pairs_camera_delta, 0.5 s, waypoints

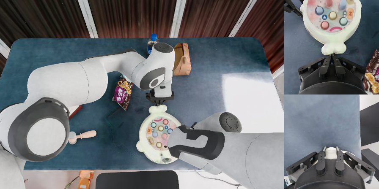R 197 203 835, -15 38 91, -32 86 -41, 33. L 79 46 911, 2 63 77, -100 5 -2, 1. Camera 866, 0 -43 -90

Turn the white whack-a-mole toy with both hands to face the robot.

R: position x=-1 y=-2 z=+0 rotation rx=+0.1 ry=-0.3 rz=-0.2 grip=+29 | L: position x=+3 y=-2 z=+0 rotation rx=-0.5 ry=+0.2 rz=+0.1 grip=-1
